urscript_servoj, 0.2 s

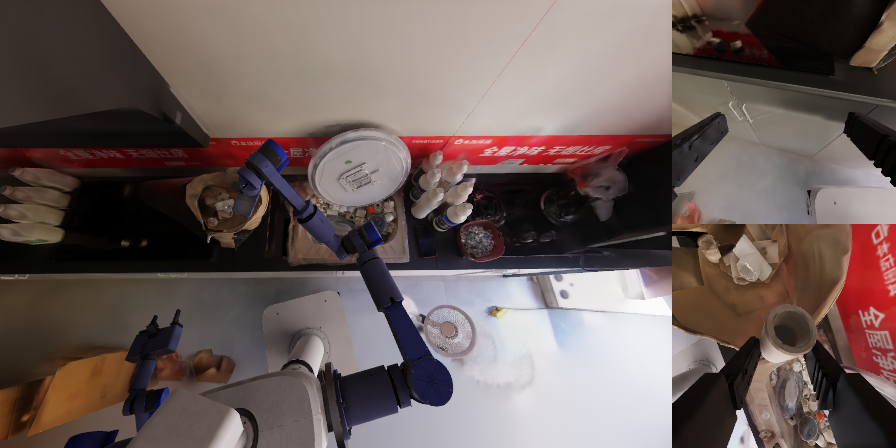R joints 0 97 67 -73 32 115 -19, 638 -53 390, 34 27 -90, 83 -54 15, 31. L joints 108 91 -74 -139 22 48 -14, 349 427 114, 85 0 -53, 1 -100 0, 82. Base. Head -28 47. Camera 281 -251 1050, 28 -7 -96, -24 -97 0
servoj([0.0044, 1.6958, 1.1737, -1.2708, 0.5513, 2.0032, -0.3372]) # right
rq_move(160) # right
servoj([1.8876, 1.5901, -1.2855, -2.4341, 0.3912, 0.8418, -0.2373]) # left
rq_move(0) # left
set_base([0.000, 0.000, 0.0000])
set_head([-0.4876, 0.8204])

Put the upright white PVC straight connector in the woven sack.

servoj([0.0750, 1.7721, 1.1724, -1.0386, 0.4994, 1.8703, -0.3867]) # right
rq_move(182) # right
set_base([0.000, 0.000, 0.0005])
set_head([-0.4856, 0.8202])
